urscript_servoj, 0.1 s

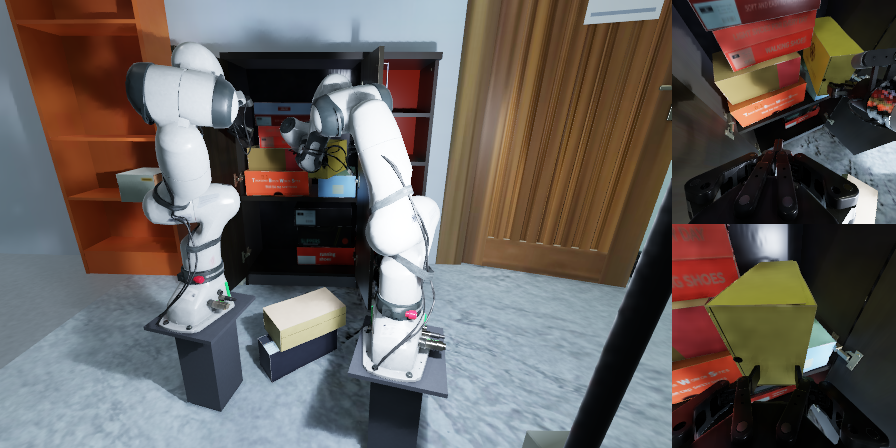R joints 69 25 -34 -96 -53 150 86, 670 148 694, 84 -5 -54, -7 -100 -2, 55. L joints 38 -45 -16 -142 -43 129 54, 468 384 806, 65 -12 -75, -21 -98 -3, 1. Camera -730 -333 921, 91 26 -33, 27 -96 1
servoj([1.1967, 0.4278, -0.5918, -1.6678, -0.9168, 2.6106, 1.4961]) # right
rq_move(98) # right
servoj([0.6648, -0.7794, -0.2736, -2.4846, -0.7437, 2.2436, 0.9481]) # left
rq_move(253) # left

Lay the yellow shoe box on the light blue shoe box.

servoj([1.1177, 0.4561, -0.5972, -1.6730, -0.9318, 2.7746, 1.4243]) # right
rq_move(255) # left
